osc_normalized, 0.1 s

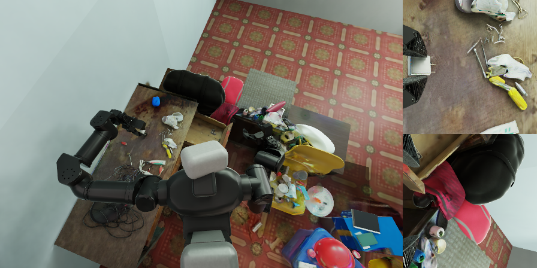R 381 -332 122, 78 23 -58, 29 -96 1, 92. L 392 382 120, -3 -19 -98, -92 39 -4, 25. Camera 4 3 1162, 31 -1 -95, -7 -100 -1

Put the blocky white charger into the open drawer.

[0.000, 0.000, 0.000, 0.000, 0.000, 0.000, -1.00, 0.024, -0.165, -0.002, 0.006, -0.014, 0.000, 1.00]
